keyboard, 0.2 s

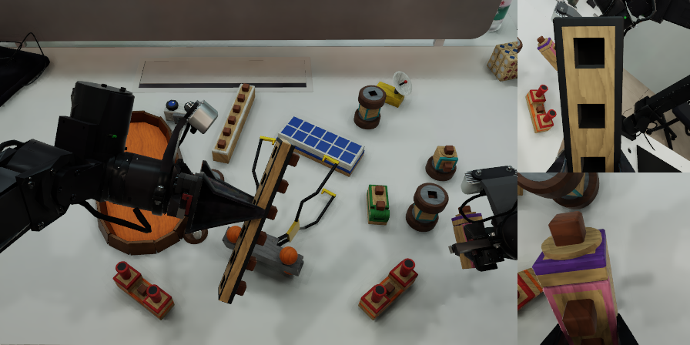R 308 604 319, -11 95 28, 98 7 16, 31. L -16 433 285, 96 25 -9, 10 -65 -75, 31. Camera 698, -1 79 61, 100 2 0

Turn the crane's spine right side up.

R> d28 f16 w6 k12 e4 l3 x13 L> x13
